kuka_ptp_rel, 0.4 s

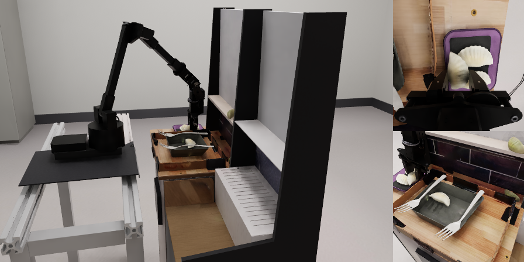R joints 24 20 22 18 43 13, 294 164 38, 2 22 -97, 4 97 22, 30. Camera 45 -1062 451, 20 92 -33, 98 -21 0

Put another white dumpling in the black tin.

PTP_REL {A1 0.36, A2 -3.76, A3 -0.43, A4 -1.00, A5 4.22, A6 1.03}
GRIP(8.2)
